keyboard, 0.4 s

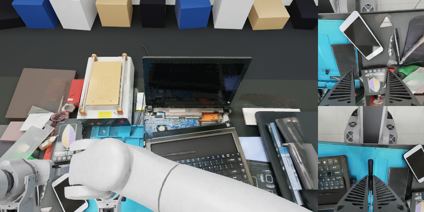R -112 661 99, -1 99 10, -100 -1 -6, 10. L -325 663 145, 0 94 35, -100 0 -1, 90. Camera 752, 0 88 48, 100 0 0

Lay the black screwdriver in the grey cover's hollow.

R> d51 w33 i1 e22 j1 x10 L> d65 f11 w9 q1
